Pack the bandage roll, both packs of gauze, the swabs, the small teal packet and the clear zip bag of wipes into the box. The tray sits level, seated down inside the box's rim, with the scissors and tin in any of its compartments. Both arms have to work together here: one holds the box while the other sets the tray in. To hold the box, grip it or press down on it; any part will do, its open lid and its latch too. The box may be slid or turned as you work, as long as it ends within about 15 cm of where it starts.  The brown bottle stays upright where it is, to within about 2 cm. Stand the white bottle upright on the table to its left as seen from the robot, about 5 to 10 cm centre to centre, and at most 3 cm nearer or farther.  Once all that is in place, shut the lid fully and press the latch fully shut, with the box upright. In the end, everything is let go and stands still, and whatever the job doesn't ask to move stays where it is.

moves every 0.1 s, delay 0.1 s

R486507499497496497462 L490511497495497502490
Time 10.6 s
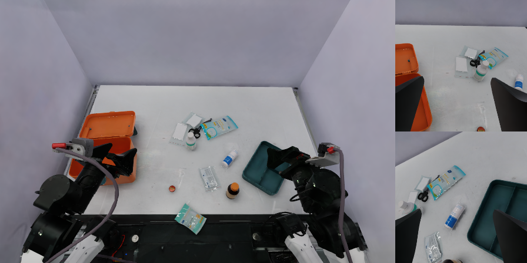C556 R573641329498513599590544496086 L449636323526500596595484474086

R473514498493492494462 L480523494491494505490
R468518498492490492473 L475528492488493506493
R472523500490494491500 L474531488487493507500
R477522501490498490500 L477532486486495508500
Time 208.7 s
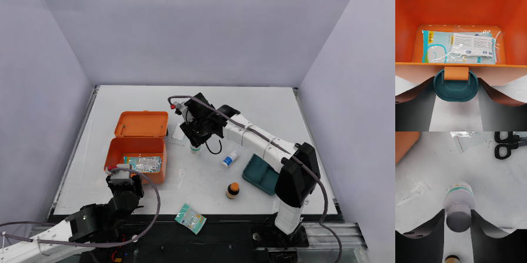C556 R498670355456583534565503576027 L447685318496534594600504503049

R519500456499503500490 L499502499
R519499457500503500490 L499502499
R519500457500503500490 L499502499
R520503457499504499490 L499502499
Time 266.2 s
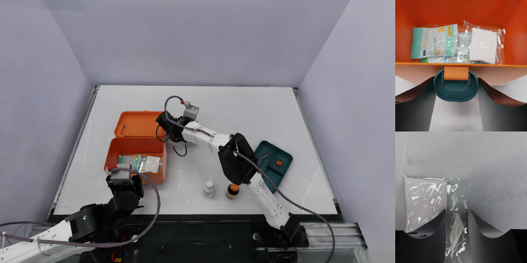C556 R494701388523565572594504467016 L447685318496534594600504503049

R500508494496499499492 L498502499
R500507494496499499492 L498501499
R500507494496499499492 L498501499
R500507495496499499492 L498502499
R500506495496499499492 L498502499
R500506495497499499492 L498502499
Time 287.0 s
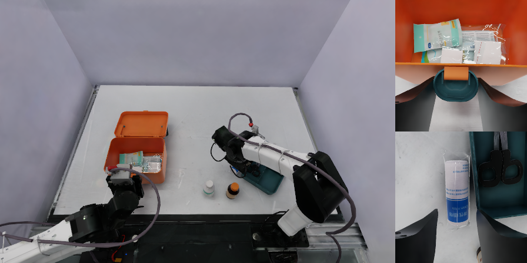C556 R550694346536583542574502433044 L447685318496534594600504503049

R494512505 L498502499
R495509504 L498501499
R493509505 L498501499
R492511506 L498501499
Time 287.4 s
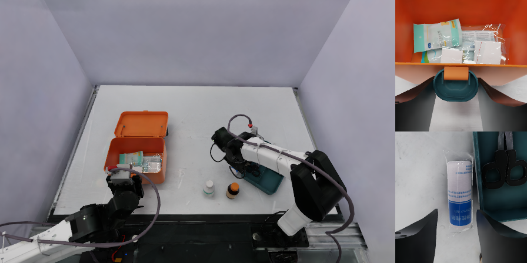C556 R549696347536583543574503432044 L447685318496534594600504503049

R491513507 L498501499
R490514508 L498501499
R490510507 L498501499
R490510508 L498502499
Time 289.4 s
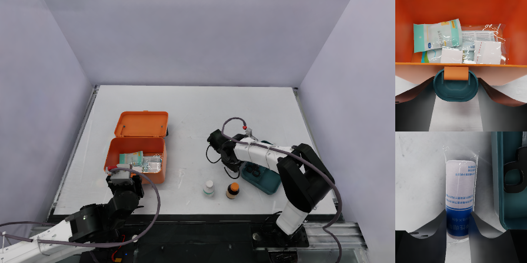C556 R546703349536583543574503433021 L447685318496534594600504503049

R500498502 L498502499
R500498502 L498501499
R500498502 L498501499
R500499501 L498501499
L498501499
L498501499
L498501499
R499483502 L498501499
R498466504 L498501499
R496451505500499500490 L498501499
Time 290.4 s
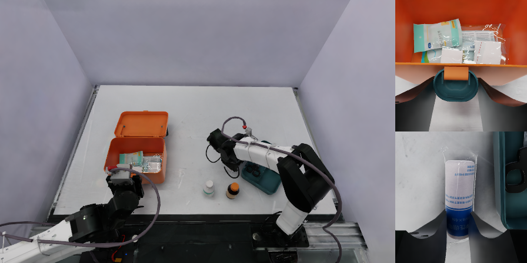C556 R545701350535583543574503433021 L447685318496534594600504503049

R498444502500498500490 L498501499
R492447496500491499490 L498501499
R485452491501484499490 L498501499
R476461489502476499490 L498501499
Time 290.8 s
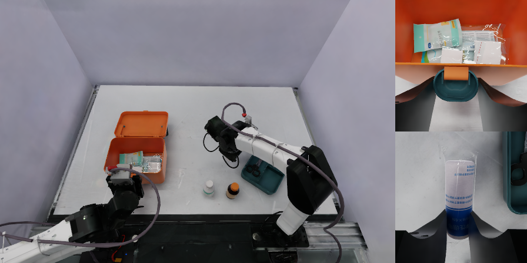C556 R540686354532582547576508435021 L447685318496534594600504503049

R472468490503473499490 L498501499
R470470493505471500490 L498501499
R466470498506471502490 L498501499
R462468501508470503490 L498501499
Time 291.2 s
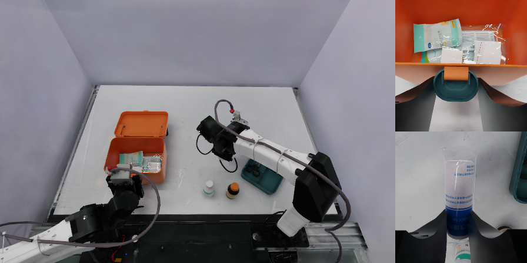C556 R530678351519580557591508458021 L447685318496534594600504503049

R459467502508469505490 L498502499
R457467502508469506490 L498501499
R456466501508468506490 L498501499
R454465502508468507490 L498502499
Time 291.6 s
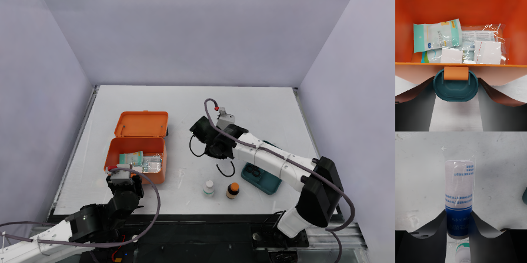C556 R518672351502577564598511484021 L447685318496534594600504503049

R453464501508467507490 L498501499
R453465501509467508490 L498501499
R452466500509467508490 L498501499
R451469499509467508490 L498501499
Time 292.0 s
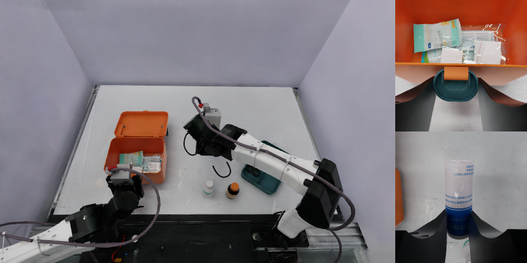C556 R507666350484574565599513509021 L447685318496534594600504503049

R450469499509466509490 L498501499
R449473500509466509490 L498501499
R449478500509466508490 L498501499
R447483500509465508490 L498501499
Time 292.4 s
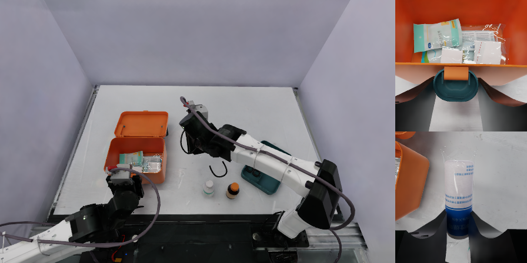C556 R496660349464569562592516536021 L447685318496534594600504503049

R446487499509465508490 L498501499
R446489498510464508490 L498501499
R446488498510464509490 L498501499
R445487498511464510490 L498501499
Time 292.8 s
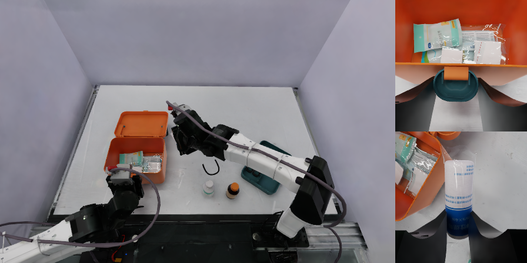C556 R484661348446566552578515560021 L447685318496534594600504503049

R444486498511464511490 L498502499
R445486497511464511490 L498501499
R445486496511464511490 L498501499
R446485495511464511490 L498501499
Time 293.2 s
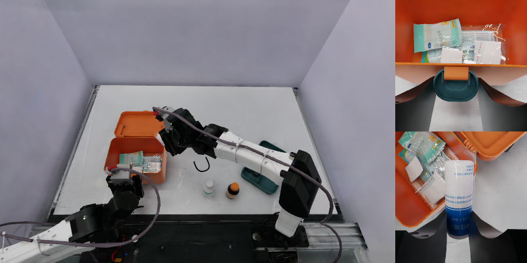C556 R472663347432562539558514580021 L447685318496534594600504503049

R447485494511463511490 L498502499
R448485493511463511490 L498501499
R449486492511463511490 L498501499
R451492491510463509490 L498502499
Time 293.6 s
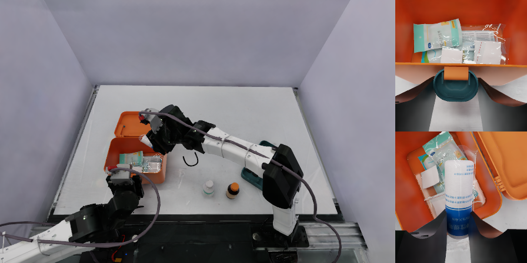C556 R460664346421558521533511594021 L447685318496534594600504503049

R453499489509464507490 L498501499
R466514488506470500490 L498501499
R480528486503477494490 L498501499
R490536485501483489490 L498501499
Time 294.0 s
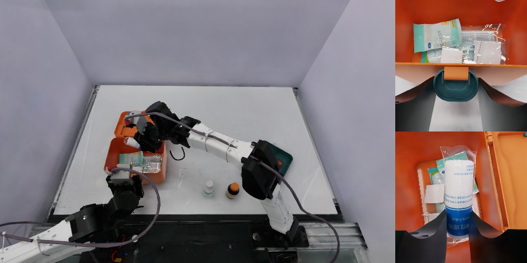C556 R448668346417556505508504600021 L447685318496534594600504503049

R496537487500488488490 L498502499
R497533490500491489490 L498502499
R500527493500493491490 L498501499
R500519496501494494490 L498501499
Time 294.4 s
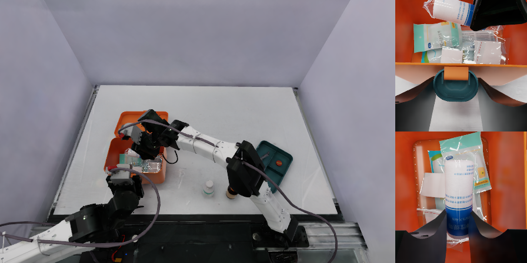C556 R446682343426567497501505600021 L447685318496534594600504503049

R499513497501495497490 L498502499
R497509497501495499490 L498501499
R495506497501495501490 L498501499
R494503497501495502490 L498501499
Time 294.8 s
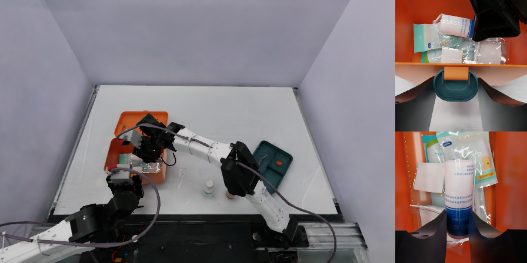C556 R447689343431573497500505600021 L447685318496534594600504503049

R494502497501495502490 L498501499
R494503497500495502490 L498501499
R494505496500495502490 L498502499
R494506495500495502490 L498501499
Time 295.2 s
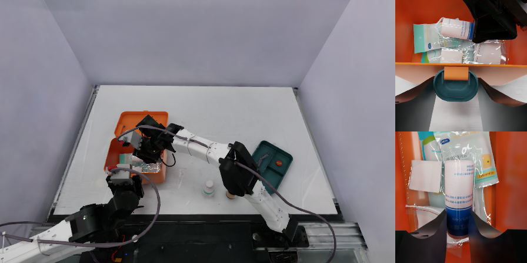C556 R447691344433574498500504600021 L447685318496534594600504503049

R494506495499495502490 L498501499
R494505494499495502490 L498501499
R494504494499495503490 L498501499
R494502493499495503514 L498501499
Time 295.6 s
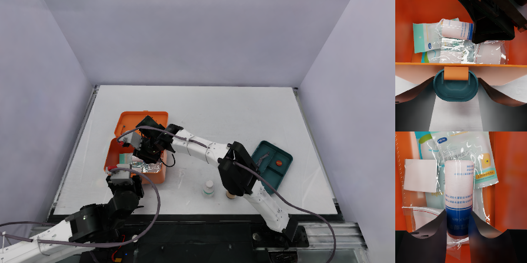C556 R447692344433574498500503600021 L447685318496534594600504503049

R494501493499495503513 L498501499
R495502493498495503512 L498501499
R496503490497495502500 L498501499
R497503489496495502500 L498501499
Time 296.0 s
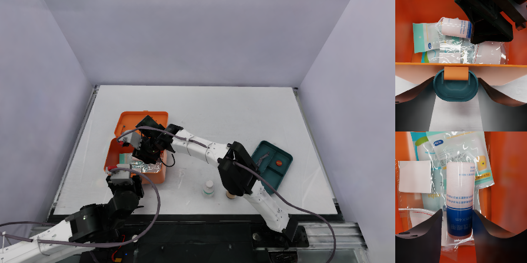C556 R446692345432574500500501600032 L447685318496534594600504503049

R497503489496496502500 L498501499
R498504490496496501500 L498501499
R500505491497497500500 L498501499
R501505492497498499500 L498501499
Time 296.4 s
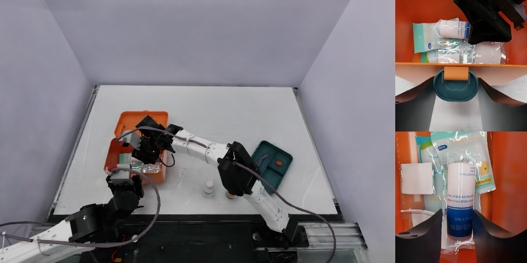C556 R445691344430572497497501600032 L447685318496534594600504503049

R503506493497499498500 L498501499
R503505493497500498500 L498501499
R504505494497500498500 L498502499
R504505494497500498500 L498501499
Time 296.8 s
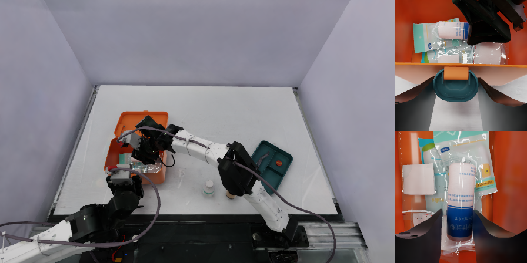C556 R445691344430571497496501600032 L447685318496534594600504503049

R504504494497500497500 L498501499
R504504494497500497500 L498501499
R504482494497500501500 L498501499
R504461494497500505500 L498501499
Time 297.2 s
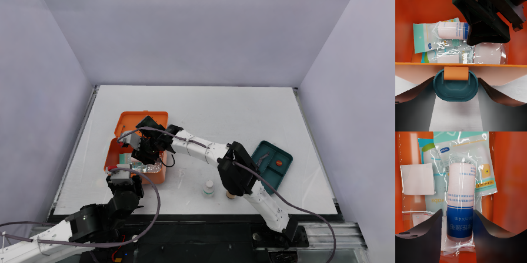C556 R445691344430571497496501600032 L447685318496534594600504503049

R503438494498500514500 L498502499
R502416495498500522500 L498501499
R501423501500502520527 L498501499
R496412514505507524527 L498501499
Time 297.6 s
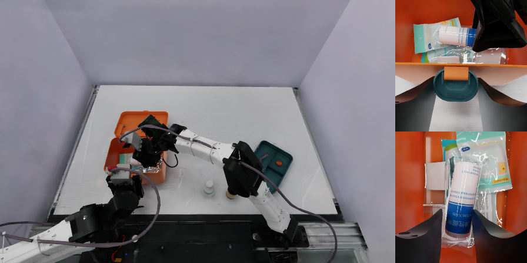C556 R447685337427567487492510599036 L447685318496534594600504503049

R493426524509508521519 L498501499
R498420527510512522500 L498501499
R497429531511512519500 L498502499
R512439532512519516500 L498501499
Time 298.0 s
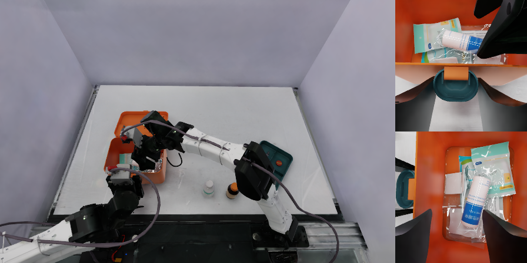C556 R447673334420559486492513599059 L447685318496534594600504503049

R526448533512525514500 L498501499
R540459533512531511500 L498502499
R541457539514534511500 L498501499
R539455544517536512500 L498501499
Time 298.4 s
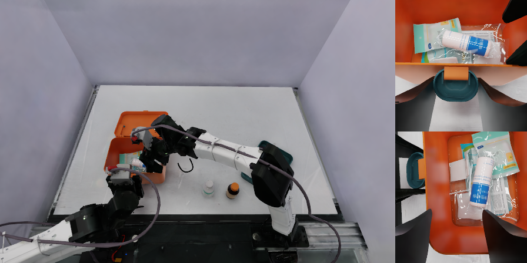C556 R457672331419559495504514599059 L447685318496534594600504503049

R539457545517536512500 L498501499
R543464543515538510500 L498501499
R548473542513539507500 L498501499
R551478542512539506500 L498501499
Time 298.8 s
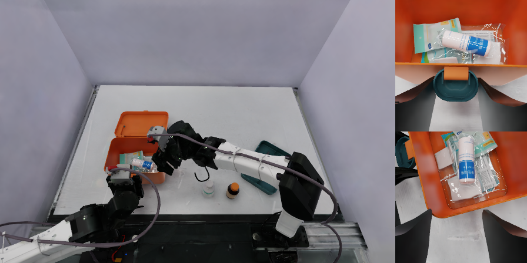C556 R469670332419556515525509596059 L447685318496534594600504503049

R548472542514539508500 L498501499
R547465542515538510500 L498501499
R546462541516538511500 L498501499
R547463540516538511500 L498501499
